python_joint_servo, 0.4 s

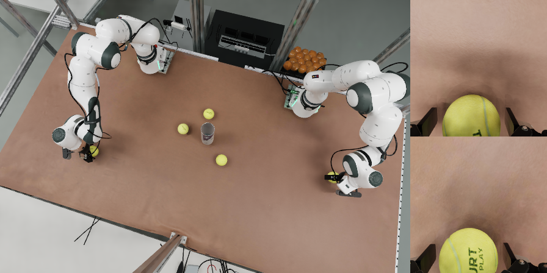R joints -6 44 -5 -94 7 138 44, 673 -651 20, 0 0 -100, -85 -52 0, 88. L joints 17 22 13 -136 -9 151 26, 395 781 19, -10 -6 -99, 21 -98 4, 89. Camera 779 107 1433, -28 -9 -96, -30 95 0
right.servo_j([-0.103, 0.776, -0.092, -1.639, 0.125, 2.411, 0.774])
right.gripper.move(0.088)
left.servo_j([0.302, 0.390, 0.230, -2.366, -0.156, 2.629, 0.461])
left.gripper.move(0.089)

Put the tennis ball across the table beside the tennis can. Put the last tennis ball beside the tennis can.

right.gripper.move(0.089)
left.servo_j([0.303, 0.379, 0.230, -2.375, -0.155, 2.627, 0.460])
